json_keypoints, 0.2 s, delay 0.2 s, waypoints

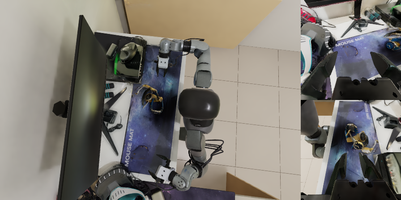R 195 -189 130, -4 76 -65, 100 4 -1, 29. L 153 289 166, 78 -27 -57, -32 -95 1, 82. Camera 198 135 1058, 3 -18 -98, -99 -17 0
{"right": {"points": [199.3, -279.7, 208.7, 170.8, -189.7, 130.6, 219.3, -187.7, 130.4]}, "left": {"points": [59.5, 320.9, 234.0, 137.1, 240.7, 166.7, 169.3, 337.3, 165.7]}}

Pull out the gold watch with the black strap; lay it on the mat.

{"right": {"points": [210.6, -245.5, 212.2, 174.4, -171.6, 121.6, 221.7, -163.0, 122.5]}}
